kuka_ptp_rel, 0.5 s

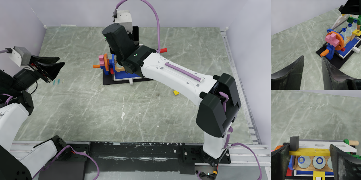R joints 49 118 99 -12 37 19, 439 58 214, 91 13 -40, 14 -99 0, 67. L joints 28 67 29 38 66 1, 330 304 232, 79 -61 -1, -61 -79 0, 32. Camera 1 -1 720, 39 1 -92, 1 -100 0

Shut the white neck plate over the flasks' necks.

R: PTP_REL {A1 1.34, A2 -2.00, A3 -4.53, A4 0.68, A5 0.10, A6 1.66}
R: GRIP(60.6)
L: GRIP(31.5)
